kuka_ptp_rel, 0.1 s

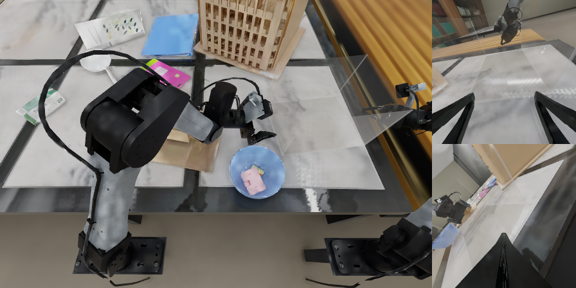R joints -37 145 104 -74 -72 -78, 422 -429 47, 47 84 -27, 60 -54 -59, 0. L joints -35 128 65 41 43 26, 369 -86 65, 17 -95 -28, -97 -13 -19, 98. Camera 2 77 556, 50 0 -87, 0 -100 0

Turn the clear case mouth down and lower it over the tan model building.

R: PTP_REL {A1 0.04, A2 0.12, A3 0.21, A4 -0.06, A5 0.04, A6 0.02}
L: PTP_REL {A1 -0.01, A2 0.15, A3 0.13, A4 0.00, A5 -0.01, A6 0.00}
L: GRIP(98.2)
